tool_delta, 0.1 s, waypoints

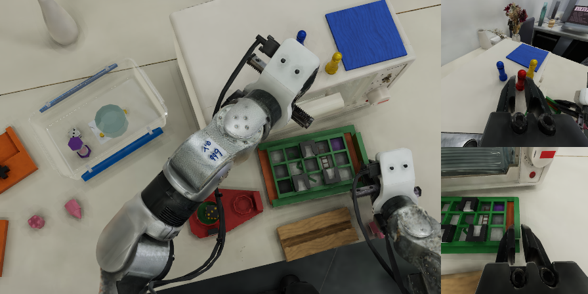R 241 793 177, -16 63 76, 98 0 21, 9. L 119 606 274, 61 40 69, 75 1 -66, 10. Camera 819, 0 97 26, 100 0 0

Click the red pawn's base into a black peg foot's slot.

R500500499499499500491 L503515479499500499490
